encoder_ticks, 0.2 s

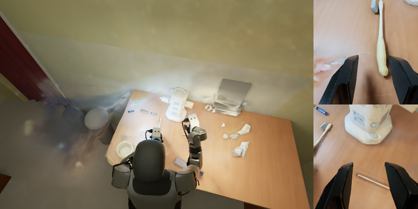R joints -43 -24 -9 -18 -39 85 76, 349 -191 152, 68 28 -68, 38 -93 -1, 38. L joints -41 13 -47 4 -60 26 69, 334 -2 32, 80 -1 -60, -2 -100 -1, 36. Camera -128 -25 1074, 56 3 -83, 5 -100 0
1559,1772,1945,1845,1603,3018,2911,38,1582,2192,1510,2093,1370,2349,2831,36

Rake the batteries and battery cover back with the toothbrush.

1559,1772,1945,1845,1604,3018,2910,39,1582,2187,1495,2096,1384,2341,2820,36
